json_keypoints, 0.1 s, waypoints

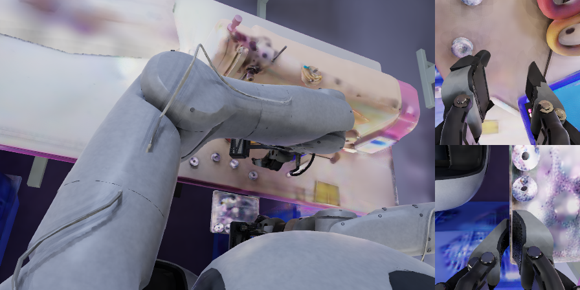R 186 -114 -9, 7 32 -94, 99 4 9, 2. L 377 -134 43, 7 -6 -100, 100 0 7, 31. Camera 81 235 717, 38 -32 -87, 8 -92 37
{"right": {"points": [177.5, -152.4, 104.1, 175.3, -114.3, -10.2, 197.1, -113.3, -8.2]}, "left": {"points": [367.9, -126.6, 162.3, 402.4, -133.8, 44.8, 351.2, -134.0, 41.0]}}

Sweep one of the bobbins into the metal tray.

{"right": {"points": [181.1, -152.6, 104.2, 180.3, -115.1, -10.2, 200.2, -114.0, -8.2]}, "left": {"points": [367.8, -125.3, 158.3, 401.9, -132.1, 40.7, 351.5, -132.2, 36.9]}}
